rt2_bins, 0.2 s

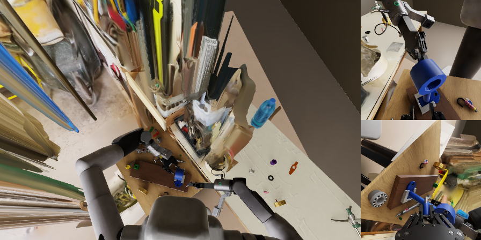R 262 -46 66, 12 84 -53, -23 54 81, 13. L 343 48 38, -45 -65 -61, -81 59 -3, 33. Camera 37 12 1202, 47 2 -88, 5 -100 1

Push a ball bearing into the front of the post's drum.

0 123 128 129 122 122 137 255 134 135 130 125 128 140 89
